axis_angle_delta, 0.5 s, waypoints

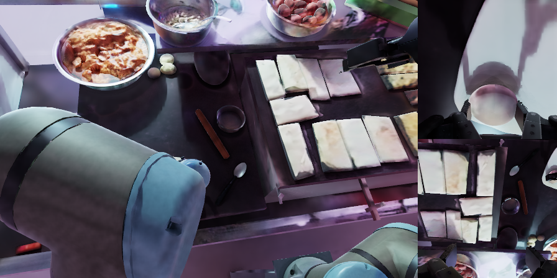R 376 -362 713, 45 1 -89, -2 100 0, 88. L 400 -14 203, 40 9 -91, -21 98 0, 59. Camera 89 2 1056, 43 -14 -89, -15 -99 8

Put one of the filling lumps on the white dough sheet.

left position: 0.0 0.0 -0.2; rotation: 0.31 0.03 -0.95 0.1; gripper: 7.6
